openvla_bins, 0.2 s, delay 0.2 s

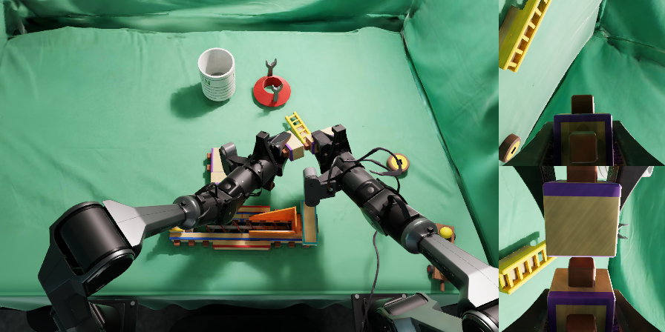R 146 -49 790, -38 -57 73, -13 -75 -65, 31. L 76 -48 804, 60 -58 55, -12 -74 -66, 31. Camera 851, 1 -38 -92

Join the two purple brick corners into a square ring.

128 128 128 128 128 128 0 128 128 128 128 128 128 0
